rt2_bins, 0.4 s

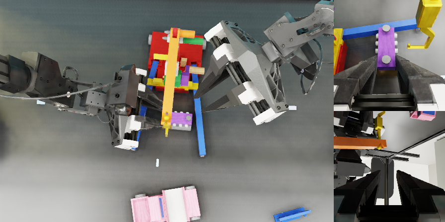R 28 -57 223, -36 65 -67, -88 -48 0, 20. L 48 9 42, -6 -87 -49, -100 7 0, 22. Camera -149 -10 780, 27 2 -96, 3 -100 -1

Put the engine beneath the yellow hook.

0 128 128 128 128 128 128 161 128 128 128 128 128 126 111
